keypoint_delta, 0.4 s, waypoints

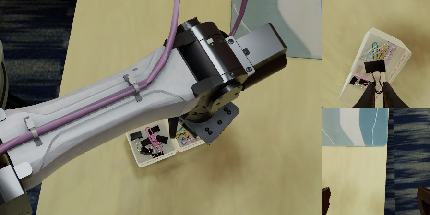R 359 484 197, 4 88 48, 100 -1 -6, 90. L 48 681 178, 0 100 4, 73 3 -68, 8. Camera 789, 0 96 27, 100 0 0

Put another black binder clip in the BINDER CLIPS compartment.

R500500500 L483501499481497477477496452
